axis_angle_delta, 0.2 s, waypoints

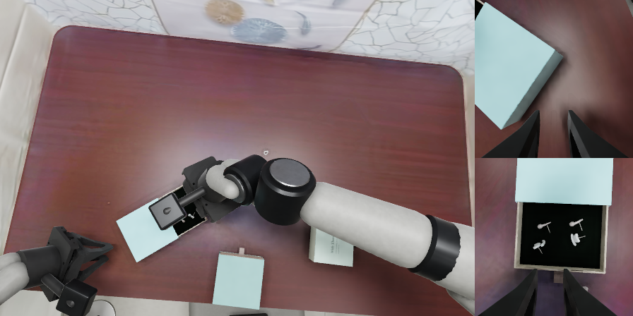R 354 121 63, -27 39 -88, 87 49 -5, 21. L 270 305 51, 1 -54 -84, -86 43 -28, 23. Camera 347 67 590, 17 -5 -98, -6 -100 4

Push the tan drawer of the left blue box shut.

right position: 0.8 -0.6 -0.2; rotation: 0.91 0.27 -0.32 3.3; gripper: 2.2
left position: 0.2 0.0 -0.6; rotation: 0.97 0.13 0.20 0.7; gripper: 2.4
